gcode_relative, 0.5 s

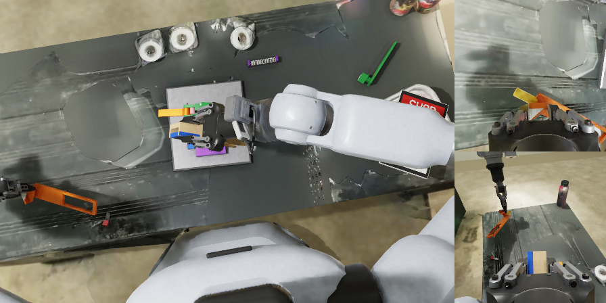R 362 56 341, 19 72 -67, 97 -24 1, 27. L 327 431 152, 3 -45 -89, 10 -89 45, 30. Camera 118 1 1500, 16 -3 -99, -18 -98 0

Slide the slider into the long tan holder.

T1 G91 G1 X16.0 Y11.0 Z-0.1 A0.0 B0.1 C-13.0 S0.0
T2 G91 G1 X-13.3 Y-19.5 Z67.9 A-17.8 B-10.6 C4.3 S0.0
